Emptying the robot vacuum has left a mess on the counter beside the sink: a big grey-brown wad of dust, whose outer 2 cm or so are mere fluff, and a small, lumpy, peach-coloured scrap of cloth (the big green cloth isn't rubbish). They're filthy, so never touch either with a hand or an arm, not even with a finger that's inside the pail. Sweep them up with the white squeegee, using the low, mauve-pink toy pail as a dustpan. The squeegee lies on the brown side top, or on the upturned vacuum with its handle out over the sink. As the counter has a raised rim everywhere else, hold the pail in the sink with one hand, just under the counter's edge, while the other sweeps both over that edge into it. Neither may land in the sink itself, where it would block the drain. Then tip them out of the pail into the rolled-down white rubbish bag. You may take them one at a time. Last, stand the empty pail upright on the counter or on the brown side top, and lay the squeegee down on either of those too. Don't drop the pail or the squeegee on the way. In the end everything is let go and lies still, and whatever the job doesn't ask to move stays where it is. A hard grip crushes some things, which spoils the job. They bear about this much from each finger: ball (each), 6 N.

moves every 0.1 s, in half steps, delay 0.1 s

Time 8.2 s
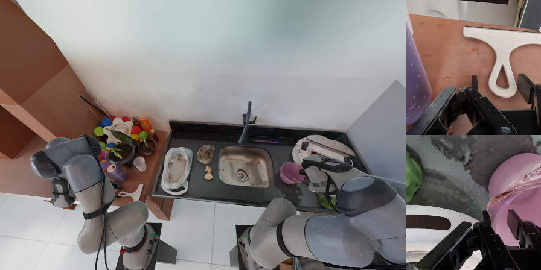C551 R647752369492590543404482520029e604616274 L359774351585551509511498401055e366639340

R511502509 L509506489504504504500
R507500509 L507502493
R503500506 L505502493
L505502493
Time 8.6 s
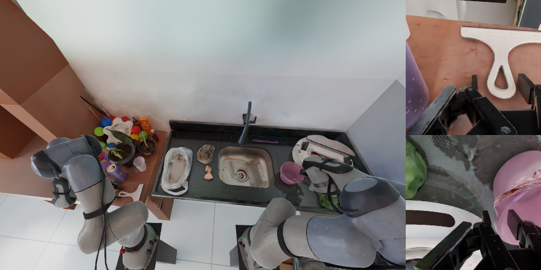C551 R648752370492589544403483518029e605617274 L360775351585552508510500400055e367639340

L503502494
L503502494
L503502494
L503502494
L504502496
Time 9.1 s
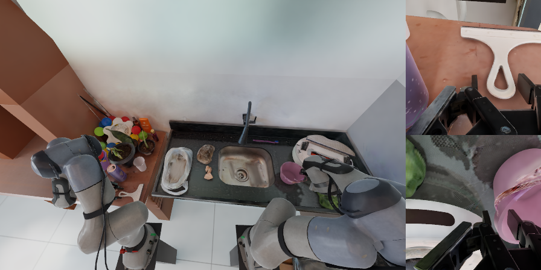C551 R648752371492589545403482518029e606618273 L360775351585552508510500400055e367639340

L502502496
hold
hold
hold
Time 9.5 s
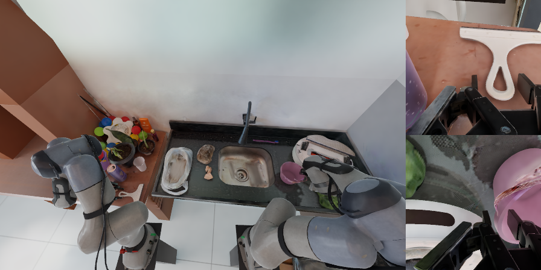C551 R648752371492589545403482519029e606618273 L361775350585552508509500400055e367639340

R500498498500500500471 L500502498500500504460
R500498498500500500471 L500502498500500504460
R500498498500500500472 L500502498500500504460
R500498498500500500489 L498498498500500504463
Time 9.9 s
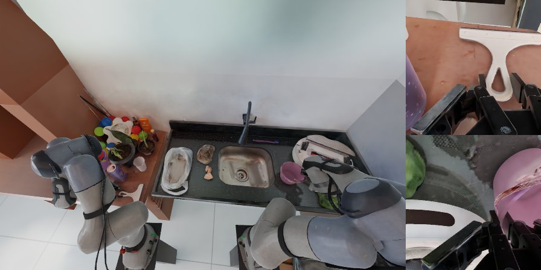C551 R648752371492589545403482519010e606618273 L361775350585552508510500400036e367639340

R500500498500500500491 L496498500500500504465
R500500498500500500491 L496498500500500504465
R500500498500500500491 L496498500500500504465
L496498500
L496498500
L496498500
